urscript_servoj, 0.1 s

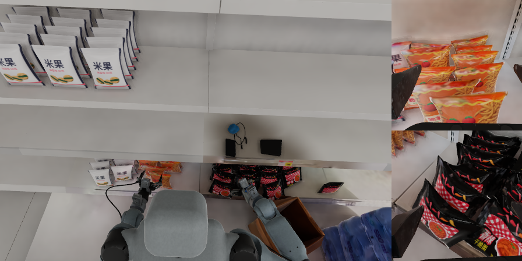R joints -109 30 46 125 41 -25 -8, 393 -285 337, 68 31 -66, 52 -84 14, 101. L joints 102 -73 -32 -129 -13 13 2, 413 199 385, 95 -17 -27, -18 -98 1, 101. Camera -82 -36 1602, 55 0 -84, 4 -100 2
servoj([-1.8979, 0.5178, 0.8031, 2.1731, 0.7103, -0.4425, -0.1323]) # right
rq_move(0) # right
servoj([1.7875, -1.2794, -0.5528, -2.2465, -0.2331, 0.2200, 0.0269]) # left
rq_move(0) # left

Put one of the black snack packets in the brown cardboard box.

servoj([-1.8632, 0.3992, 0.6976, 2.1494, 0.6553, -0.4237, -0.1464]) # right
